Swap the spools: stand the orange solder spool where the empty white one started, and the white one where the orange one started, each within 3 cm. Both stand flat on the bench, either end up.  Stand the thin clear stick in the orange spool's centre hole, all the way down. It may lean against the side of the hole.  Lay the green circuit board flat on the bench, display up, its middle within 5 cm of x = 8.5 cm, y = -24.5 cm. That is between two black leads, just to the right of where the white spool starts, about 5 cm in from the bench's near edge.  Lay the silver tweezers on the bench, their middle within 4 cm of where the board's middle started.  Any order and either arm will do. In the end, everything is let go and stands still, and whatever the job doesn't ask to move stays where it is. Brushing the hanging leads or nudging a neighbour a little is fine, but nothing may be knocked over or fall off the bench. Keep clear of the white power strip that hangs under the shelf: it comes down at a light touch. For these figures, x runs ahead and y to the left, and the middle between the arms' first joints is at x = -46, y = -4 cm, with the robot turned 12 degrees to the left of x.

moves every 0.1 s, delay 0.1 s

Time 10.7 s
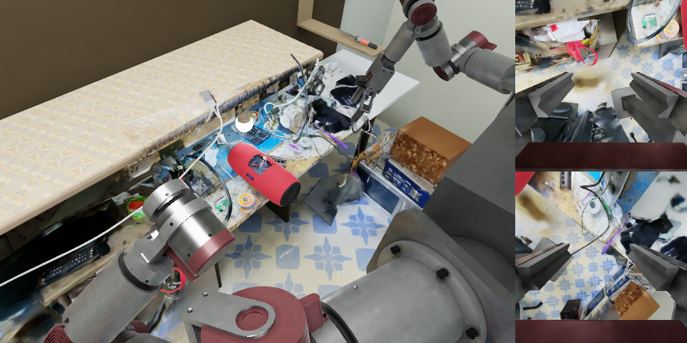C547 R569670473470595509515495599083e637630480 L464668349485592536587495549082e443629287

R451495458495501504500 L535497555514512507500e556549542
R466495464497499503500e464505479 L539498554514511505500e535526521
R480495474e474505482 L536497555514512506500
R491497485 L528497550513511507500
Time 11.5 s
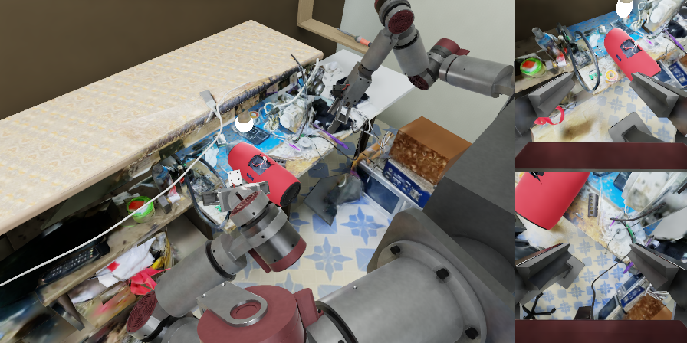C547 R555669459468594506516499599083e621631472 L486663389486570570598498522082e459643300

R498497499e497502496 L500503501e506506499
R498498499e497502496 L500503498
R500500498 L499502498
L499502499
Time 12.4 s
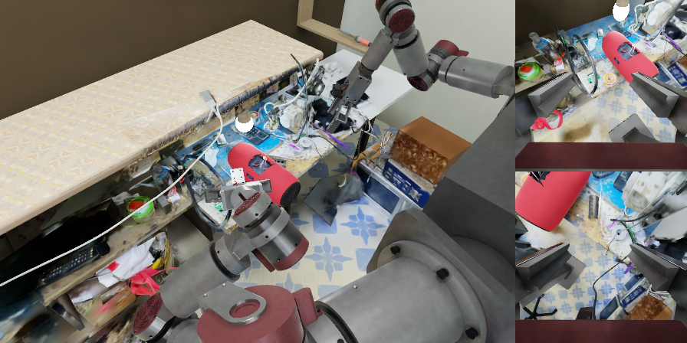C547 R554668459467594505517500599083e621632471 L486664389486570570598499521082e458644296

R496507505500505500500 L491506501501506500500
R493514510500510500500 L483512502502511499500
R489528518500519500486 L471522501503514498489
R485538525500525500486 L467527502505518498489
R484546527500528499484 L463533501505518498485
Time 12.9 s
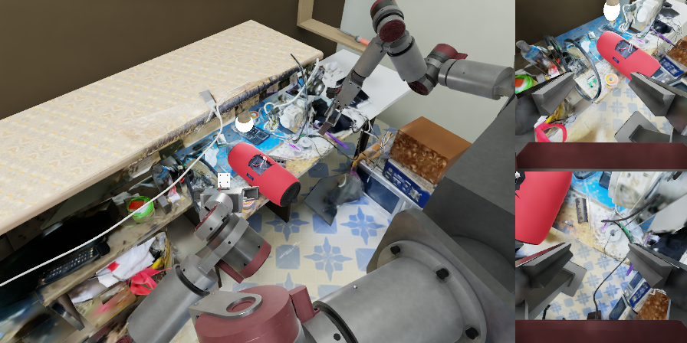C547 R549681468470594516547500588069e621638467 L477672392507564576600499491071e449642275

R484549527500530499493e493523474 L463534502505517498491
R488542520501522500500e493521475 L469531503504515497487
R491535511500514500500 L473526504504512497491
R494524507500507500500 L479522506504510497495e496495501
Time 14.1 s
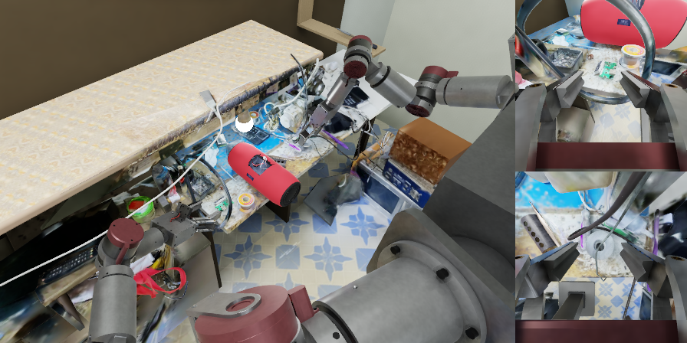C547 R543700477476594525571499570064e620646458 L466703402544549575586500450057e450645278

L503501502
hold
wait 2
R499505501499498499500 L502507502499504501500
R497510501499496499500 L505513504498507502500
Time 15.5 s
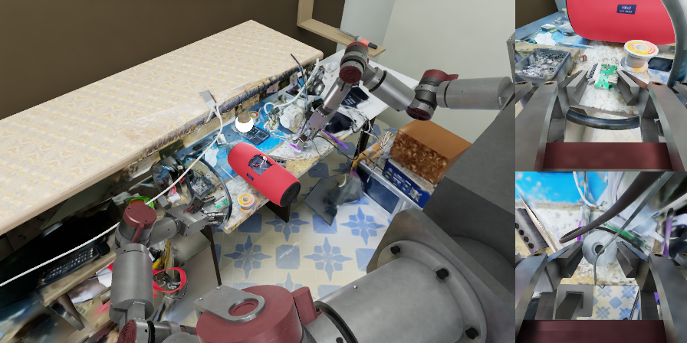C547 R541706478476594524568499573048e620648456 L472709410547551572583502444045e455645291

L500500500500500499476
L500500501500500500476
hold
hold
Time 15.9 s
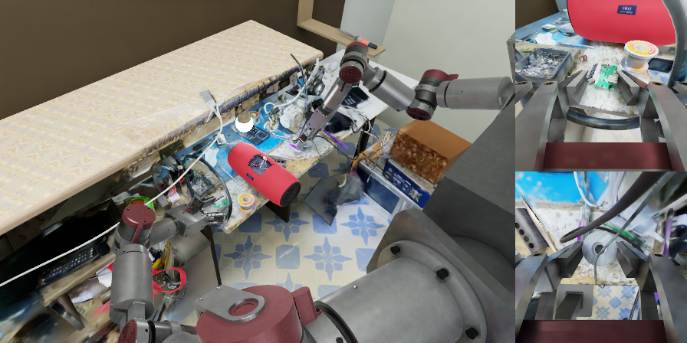C547 R541706478476594523568499573048e621648456 L471709410547551572583501445045e455645291

hold
hold
R501496501497500505490 L495497492
R502493502494500509490 L489494485
R505493503493500511490 L479491475499500501490
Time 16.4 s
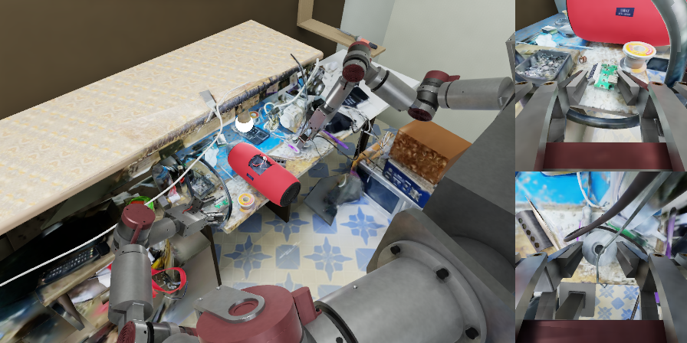C547 R541704477470593519568507573048e625650457 L470707408548551572583501444045e453644288

R504492501493499512490 L474487470499500502490
R501496488495492511490 L471476465500501504490
R497499476498485510490 L471467461500501506490
R492499466502482503490 L488456468500501507490
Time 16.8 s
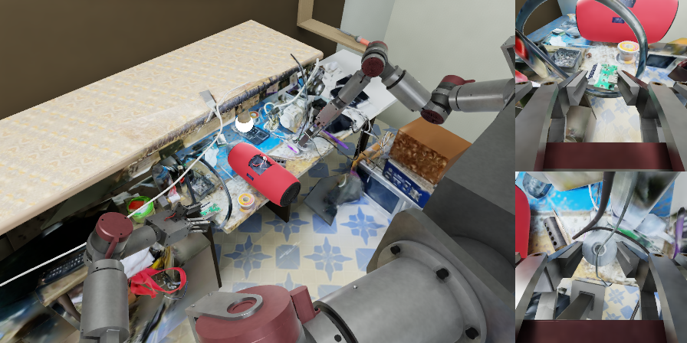C547 R540702472453588508556523580048e633653458 L460697395546553571582505443045e446640276

R488497463507481496490 L507449476500502508490
R479495461510482489490 L525450490500503510490
R475496461512484485490 L532455501500504511490
R477500469509489490490 L540463518501506513490
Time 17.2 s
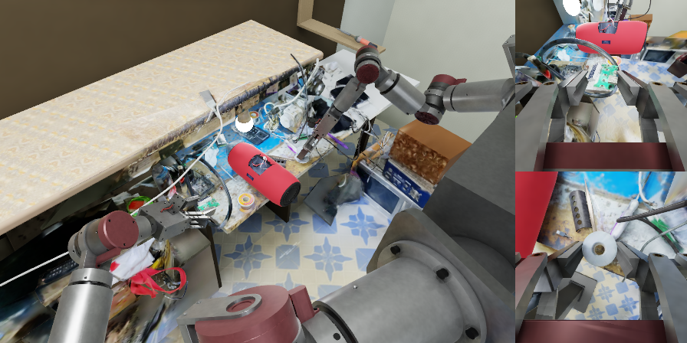C547 R535702457465593508537506593048e625651455 L470677389543559569579512440045e441633269

R484507479505493495490 L543470530501506514490
R493511490502497498490 L548478539502508514490e507498557
R497510495 L548485544502509514490e515498565
R499505499500500500514e500505491 L551492545501510513490
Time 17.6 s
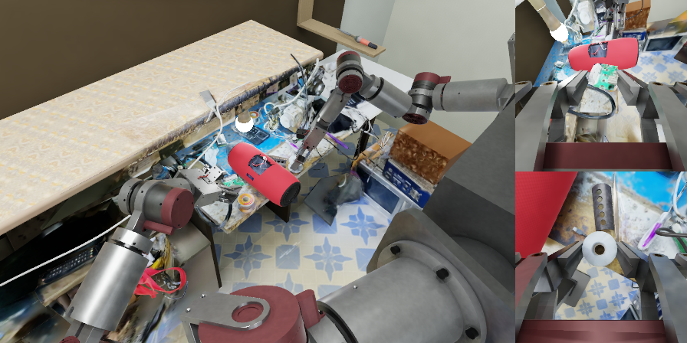C547 R531705452468594511531500595049e616648450 L490669406536567565568528433045e443628289

R500502500500500500513e499504491 L550494545501511513490
R500501498500500500510 L544495537501510511490
L539495529501508509490
R503490498 L528497518501506506490
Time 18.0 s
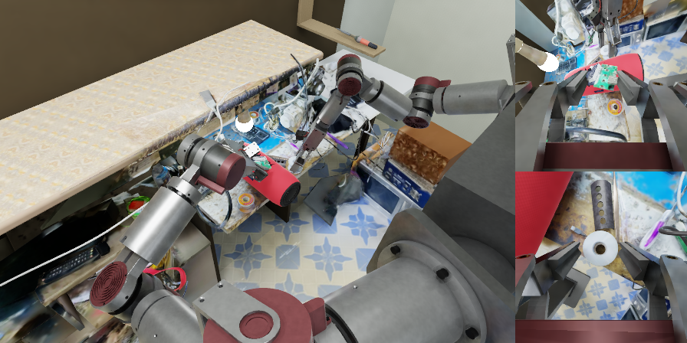C547 R531706452468594511531500595059e616649449 L505668419534572561556537426045e450625307

R505479497501498500500 L520497510501504504490
R502462488505487505500 L508498505
R498450478509476509500 L503499502
R494446471512471510500e497496502
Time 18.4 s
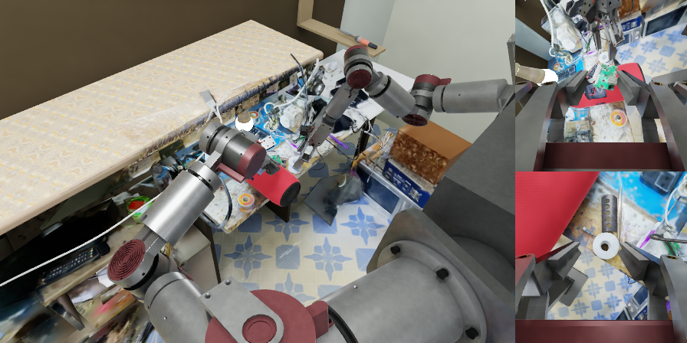C547 R532692446461591510513495599059e615647450 L510668421533572560552539424045e453623313

R490444467513470511500e491493499
R486445461512469512500
R483446460512468512500
R482465470511472510500
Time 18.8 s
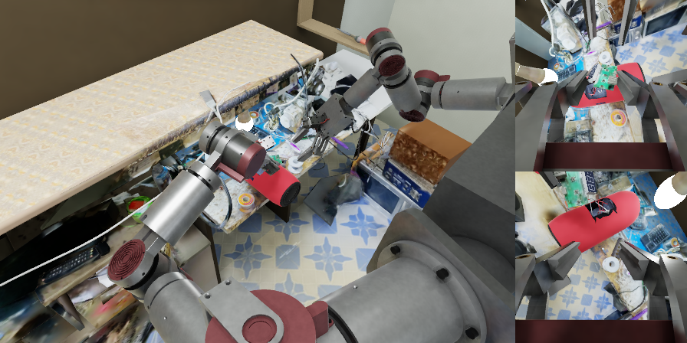C547 R525667430441581502466473590059e613645452 L510668421533572560552539424045e453623313

R480482479510475509500
R484499489506485505500e504509493
R488507496502495502500e503512487
R495507496
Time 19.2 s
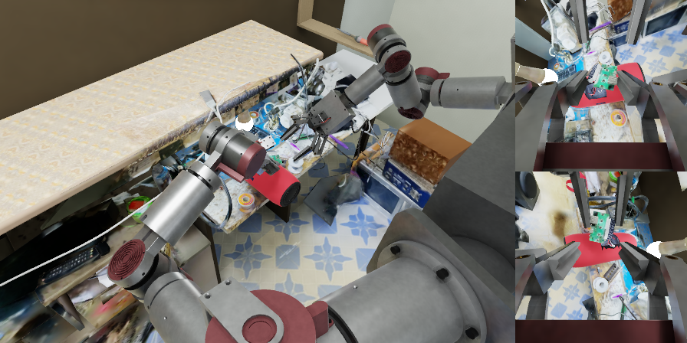C547 R519666425436577496451463579059e612644451 L510668421533572560552539424045e453623313

R499502499
hold
hold
R492505501502500501500
R484509501503500502500
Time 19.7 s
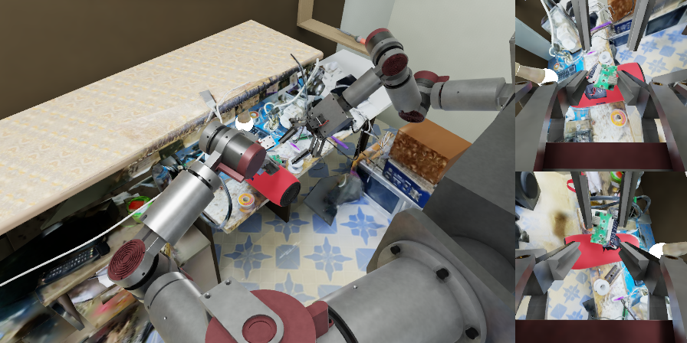C547 R518667425435576497452462579059e612646450 L510668421533572560552539424045e453623313

R484513500
R486515499
R493509499500500500473e501507489
R499502499500500500473e501505491
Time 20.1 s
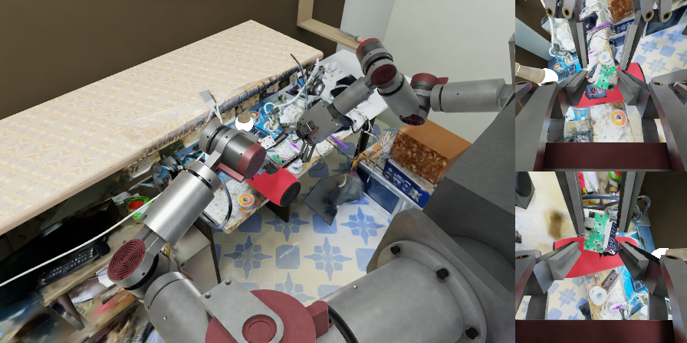C547 R512672426435576498452460578051e613647448 L510668421533572560552539424045e453623313

R500501499500500500482
R500501500500500500489
R500500500500500500489
R500500500500500500489
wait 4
L500500500500500500514
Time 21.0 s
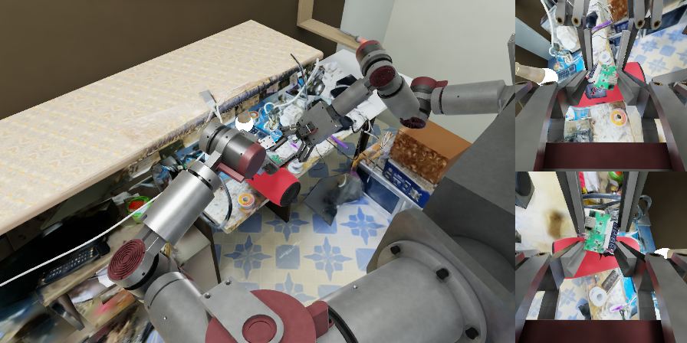C547 R512672425435576498452460578045e613648446 L509668421533573560552540424045e453623313

L500500500500500500511
L500500500500500500509
hold
hold
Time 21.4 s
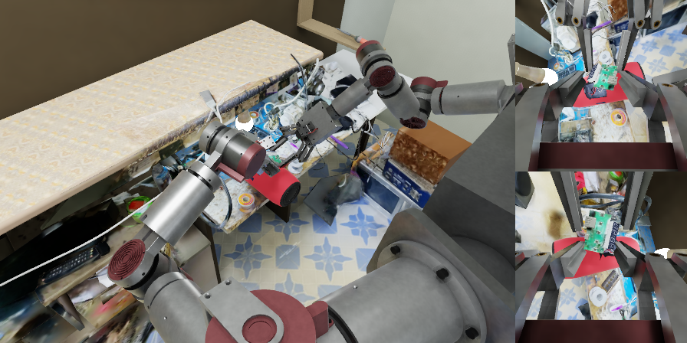C547 R512672425435576498452460578045e613648446 L509667421533573560552539424054e452623312

hold
L497493494
L493486487
R507501509498503498490 L489488483504489499500
R513503518497507495490 L488493481508479498500
R525506533495513491490e500498502 L492507482510478499500
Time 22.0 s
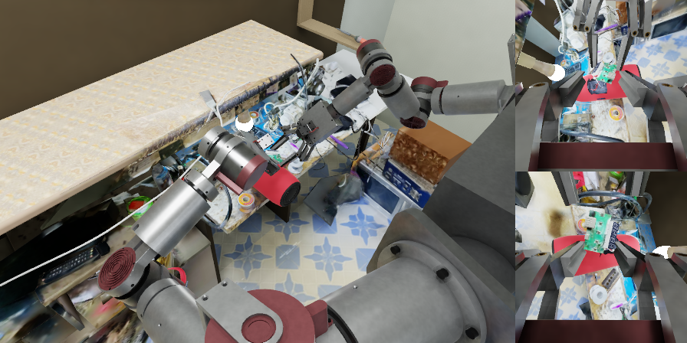C547 R515673428437578499453463581045e613648447 L507662415524568569564542436054e452627308

R534507544493518489490e502497505 L495513487511478498500
R541511548492520488490 L498518488510478497500
R546512550492519488490 L500520488510478496500
R550513549492518489490 L502521488511478496500
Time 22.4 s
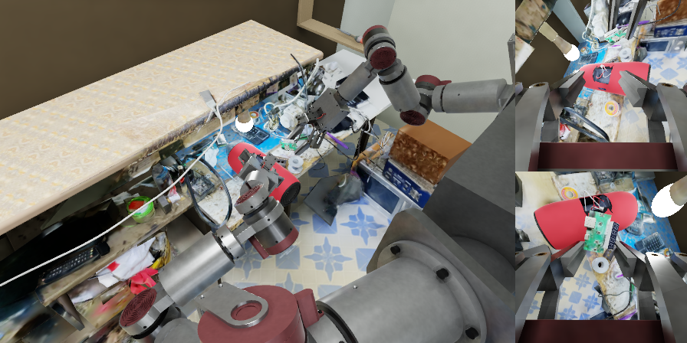C547 R531677447452588505472479594045e615647451 L503667411500555584583546470054e461645298

R552515547493518489490 L502523487512477495500
R553519544494516489490 L502528485514475494493
R554521542494515490490 L502532484516474493493
R551528540493517489490 L504536482516477492494
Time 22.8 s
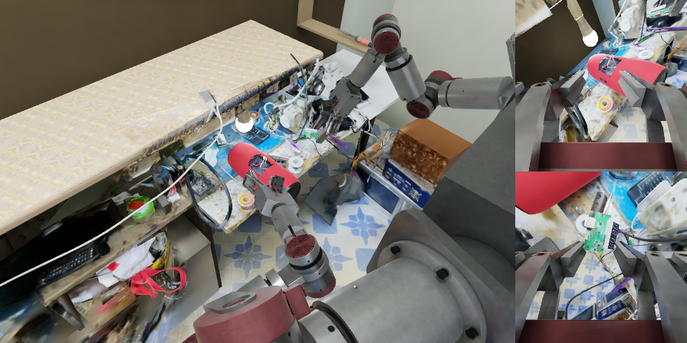C547 R553684466467594506492491599045e623647458 L502677407471537588591538514049e481660288

R547535540493519488490 L503537482516480493500
R529538530494515490490 L502537482516483494500
R514538520495512493490e511502504 L502538482516487494500
R503528509497507496490e507502502 L499537484516491495500
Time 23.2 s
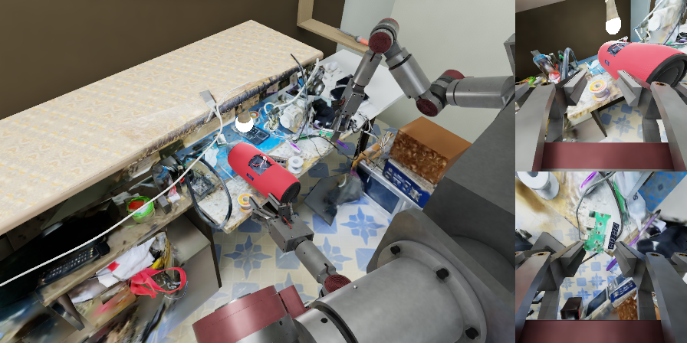C547 R565699478482598503513499599045e631648462 L501693400452520585587519545048e497666283

R499519503 L495535487516493495500
R498509500 L489528498514497496500
R500503499 L485521508513500498500
L487511513507500500500
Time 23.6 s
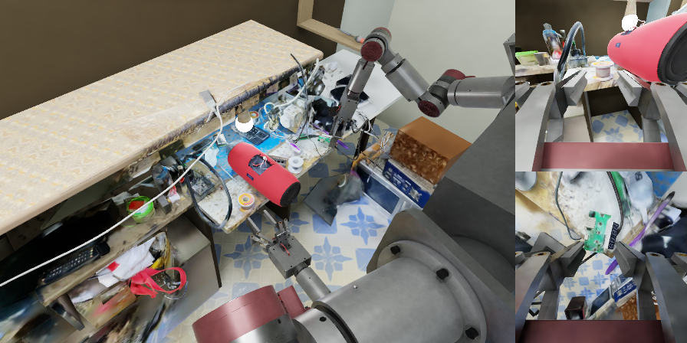C547 R565703479484599503515500599045e632649462 L496706397447505584585500553048e505666285

L493503514
L497500508
L499500503
hold
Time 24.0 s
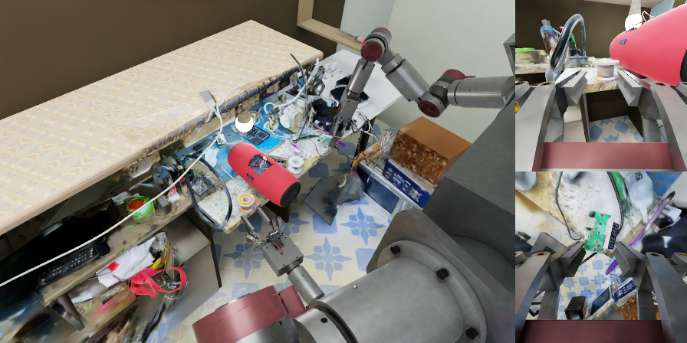C547 R565703479484599503515500599045e632649462 L494707401447504585585501553048e507665288

hold
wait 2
R500506501 L497500508501504499500
R500512501 L495500517502508499500
R501515500 L489499521501506500500
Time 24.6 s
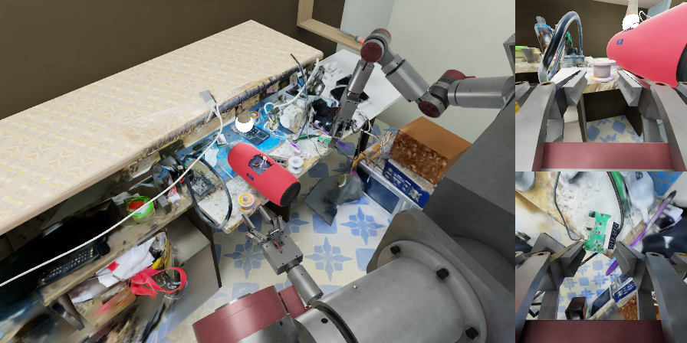C547 R565706479483599503516500599045e632649462 L494707405452503588588498548048e505664290

R501514499500499499490 L488499522
R500511500 L489498520
R500508500 L492498517
R500504500500499500514 L496499509500500501476
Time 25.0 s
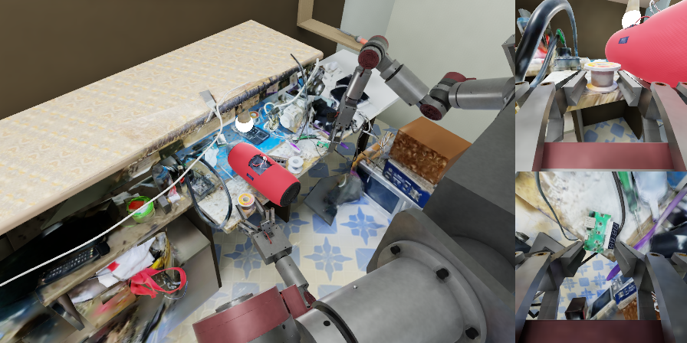C547 R565710479484599503516500599045e634651461 L490707412454503588588498547048e501663293

R500502500500499500510 L500499503500500501476
R501501500500500500506 L500500501500500500485
L500500500500500500488
L500500500500500500488
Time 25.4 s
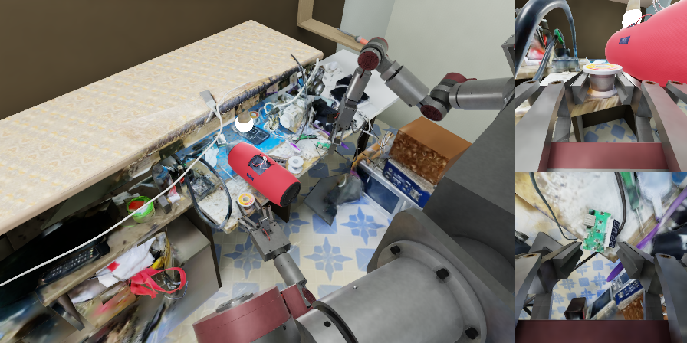C547 R566711479484599502516500599054e634651461 L489707413454503588589499547037e502663294

L500500500500500500488
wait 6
R501490499 L505495493
R502481499 L509490487
R492468491500498504500 L517483476
R482459482500497507500 L524478467500501501490
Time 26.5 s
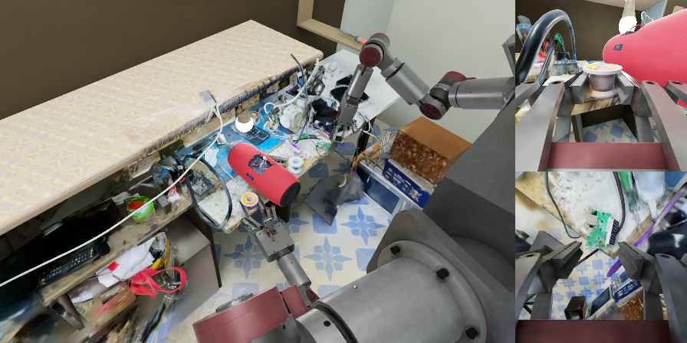C547 R565704477483598502514500599054e631649461 L494702409454502589589500546037e497664290

R471457471500496509506 L522464478497507506490
R462458463500495510506 L517451492495513511490
R460459457500495511511 L513448513495516513490
R460460455500495511508 L513452530495516514490
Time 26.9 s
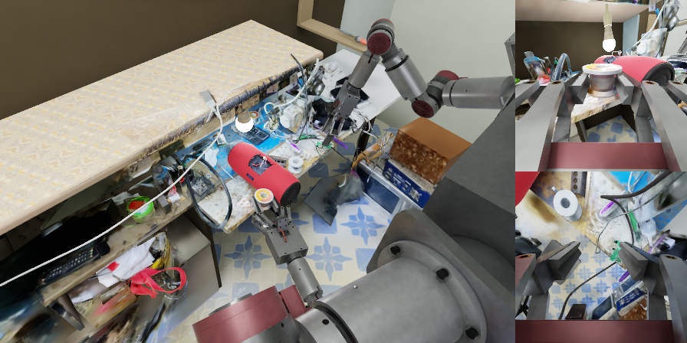C547 R549685461467594501507502600063e622647457 L505682407472503596594519527037e484662286

R461462453500494512505 L518462542497514512490
R462463451500493514500e482497486 L523472548497512510490e487482539
R464466449499492516500e488501485 L524481542498508508490e497485538
R465467448499492517500 L521486535499506505490
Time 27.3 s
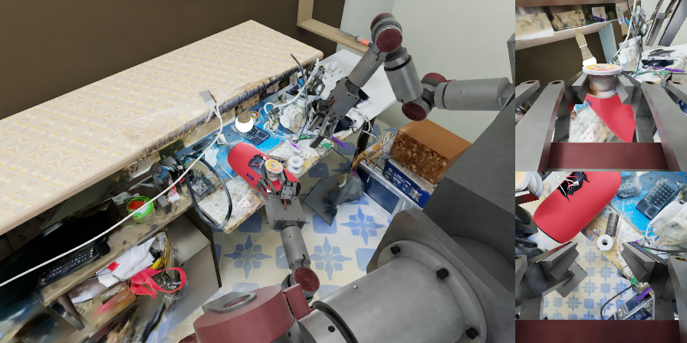C547 R536671444451587497498502600066e615646452 L512672422485504599594532513037e477657294

R469474454499493515500 L516493524499504502490
R473480461500494513500 L510495516500502501490
R481492475500496508500 L505497507
R486501486499498504500 L502498502
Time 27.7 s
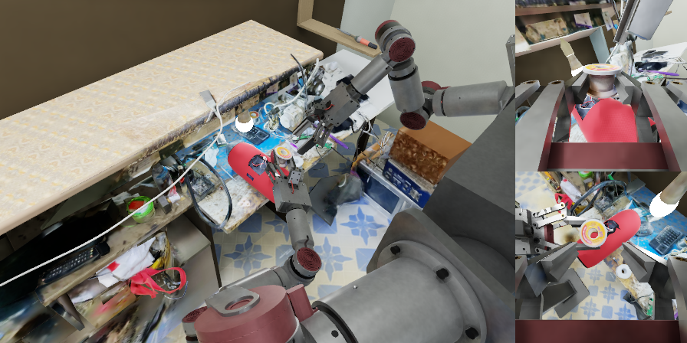C547 R525663428436576491489502599066e613648446 L517671429488505599593534509037e478655301

R493504495
R498502498
hold
hold
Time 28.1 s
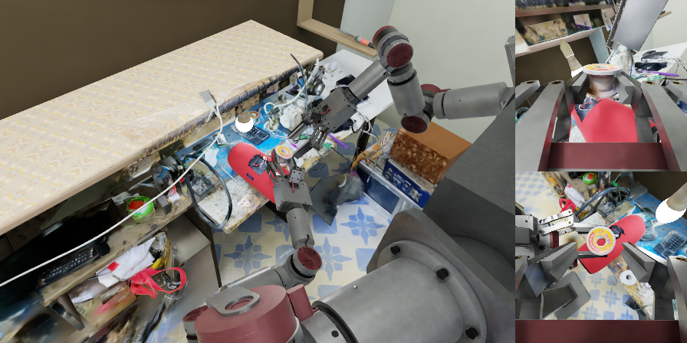C547 R522664427435576491489503599066e613649444 L517671429489505599593534509037e478655301

hold
R493504500
R485509500501500499500
R484513499
R485514498
R492509499500500500475
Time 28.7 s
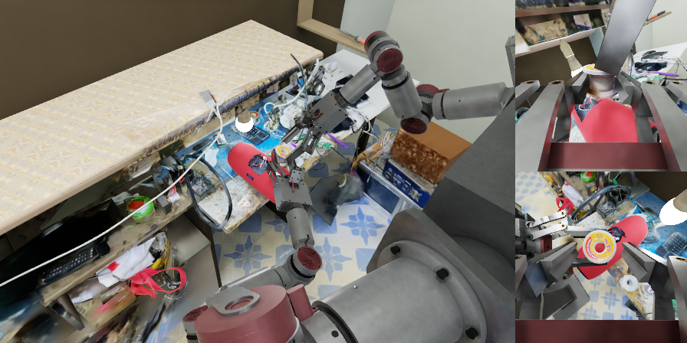C547 R517669427436576491489502599066e613650443 L517671429489505599593534509037e478655301

R498503499499500500475
R500500500500500500483
R500500500500500500489
R500500500500500500489
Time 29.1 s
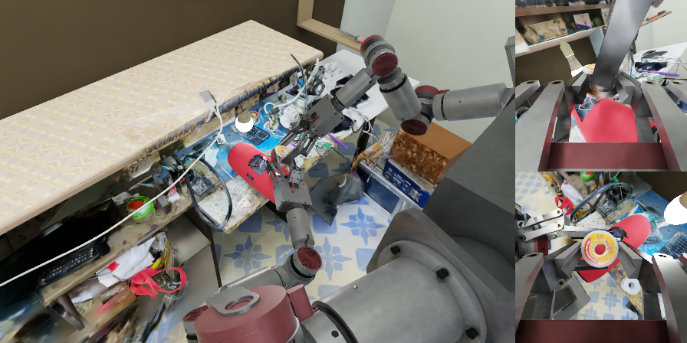C547 R516670426436576491489502599052e613650442 L517671429488506599593534509037e478655301

R500500500500500500489
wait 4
L500500500500500500514
L500500500500500500512
L500500500500500500509
hold
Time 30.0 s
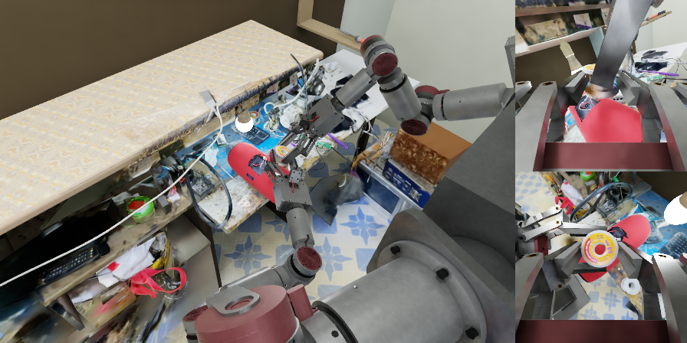C547 R516670426436576491489502599052e613650442 L517671429488506599593534509046e478655301

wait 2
L501499490
L502499480
R505504508499502499490 L498504463500498498500
R510509517498505498490 L493508449501496495500
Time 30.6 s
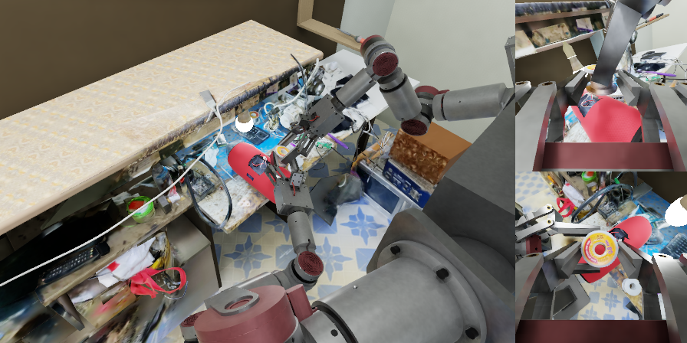C547 R517670426436576491489503599052e615651443 L517670421488504599594534510046e477657295

R519518533496509496490 L476524451501491488486
R525524543495511495490 L462538458501488484486
R530530550494513493490 L464550469501487485477
R531533552493514493490 L469557478501488486485
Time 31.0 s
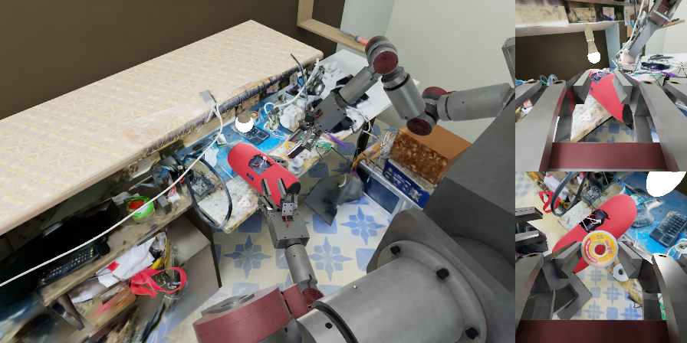C547 R526678443440580495504509600052e622653447 L505683404473506596596512526028e479661285

R530535551493515493490 L476555500501491489487
R530537549493515493490 L479551518500493493494
R522536537495512494490 L479533535500497497500e516495533
R515534525496510495490 L478518545e510490538
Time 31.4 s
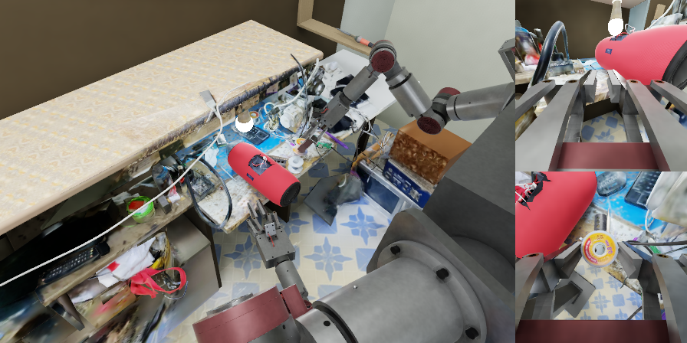C547 R537693462448585498524517596052e631656450 L495705409465510593593499536016e486662288

R511527518496509497490 L476505545
R509521517496508499490 L478501539
R510514522497512499490 L482499530
R513508526498516497490 L485498523
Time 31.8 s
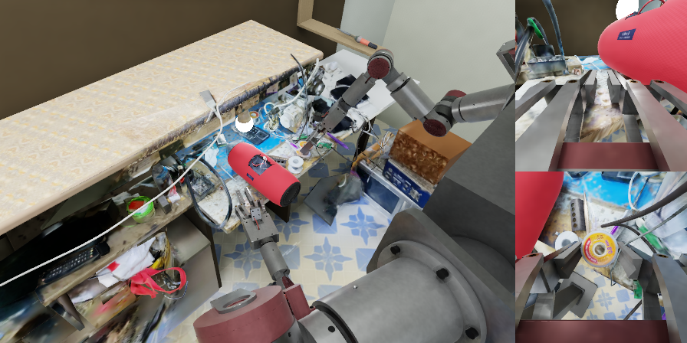C547 R540701469450586501538521590052e635657451 L485707425465509593593500535016e489659299

R511505523500514494490 L490499516
R508503519501511493490 L494499511
R503500510501505496490 L497499505
R500499503
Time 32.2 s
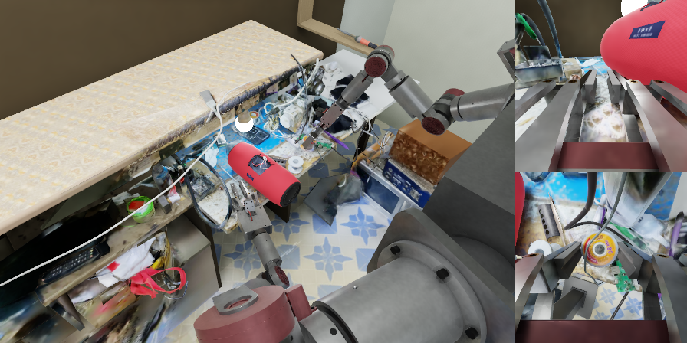C547 R544703478457590509553517583052e634657451 L482707429465509593594500535016e490657303

hold
hold
R499501500503501496490 L500500503500499499484
R499502500505501491490 L500499507500499498484
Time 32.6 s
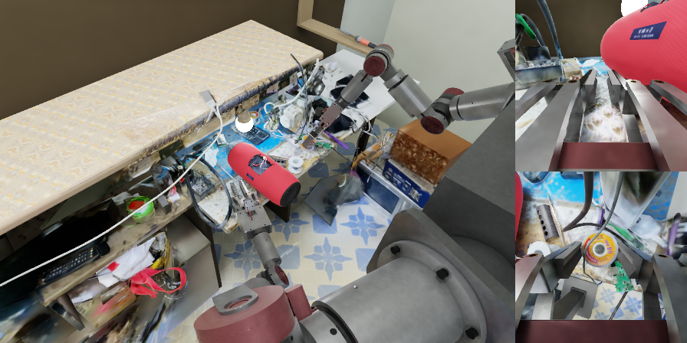C547 R545704478460591511554514583052e631655451 L482707430464509593593500536007e490657303

R497501499507500490490 L500499507500500499494
R496500499507500489490 L499499506
R496503498504500494490 L498499505
R494504499 L498499506
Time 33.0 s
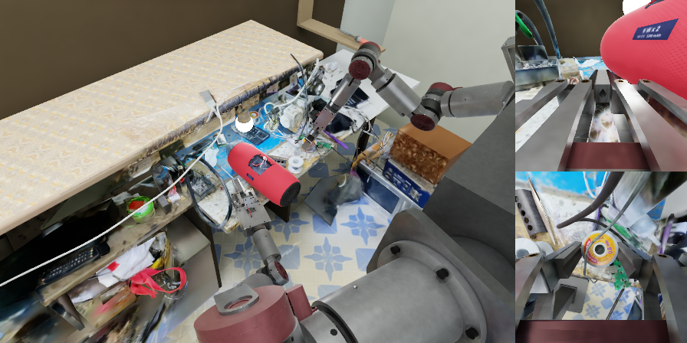C547 R544705477472594518555500584052e624652451 L482706432464509593593499536000e492656305

R498504500500500500514 L497500506
R500502500500500499514 L498500505
R500500500500500500510 L499500505
L498500505
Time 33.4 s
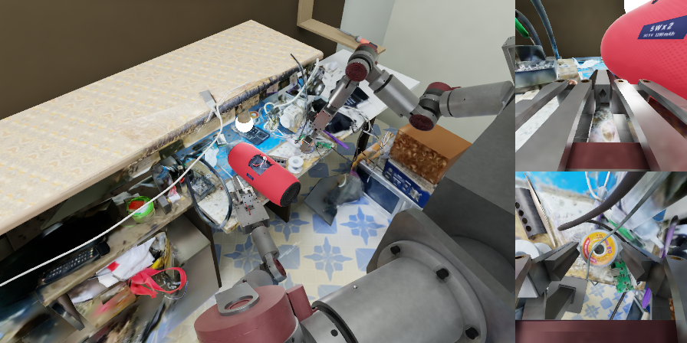C547 R543706477473594519555499584064e622652450 L480707434464509593593499536000e493656307

L498500506
L498499506
L500504503
L500508501
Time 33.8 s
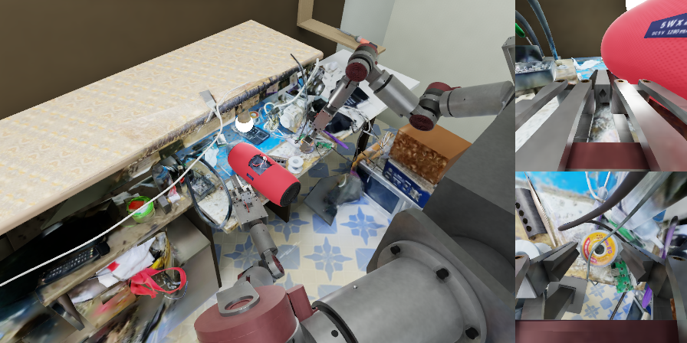C547 R543706477473594519555499584064e622652450 L479707436464509593593499536000e496655308

L503506495499497500500
L505502490498495500500
L505502487499495498500
L504502486499494498500
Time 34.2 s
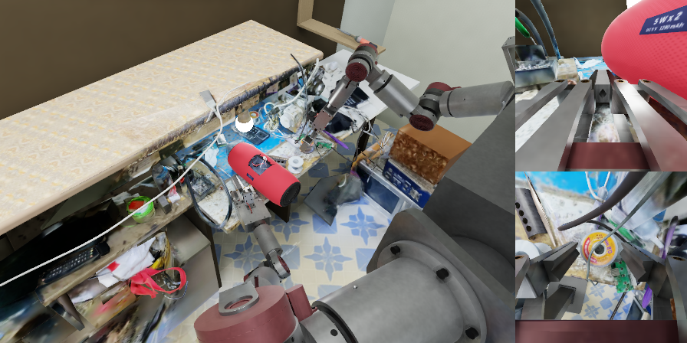C547 R543706477473594519555499584064e622652450 L481707434460510591591499541000e499656308

L503502487499494499500
L504502488499495498500
L503498492499497499500e493499500
L501493497
